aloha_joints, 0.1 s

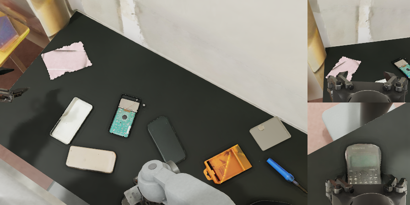R joints 18 36 -105 119 -18 -11 -48, 206 -184 6, -12 6 -99, 46 89 0, 89. L joints 117 -70 -71 -136 -24 34 32, 291 321 224, 77 -24 -59, -26 -96 4, 89. Camera 139 -261 1117, 32 20 -93, 53 -85 0
[2.041, -1.220, -1.240, -2.375, -0.423, 0.592, 0.555, 1.00, 0.318, 0.630, -1.829, 2.078, -0.315, -0.200, -0.837, 1.00]

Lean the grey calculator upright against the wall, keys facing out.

[2.041, -1.220, -1.240, -2.375, -0.423, 0.592, 0.555, 1.00, 0.316, 0.633, -1.828, 2.075, -0.314, -0.202, -0.837, 1.00]
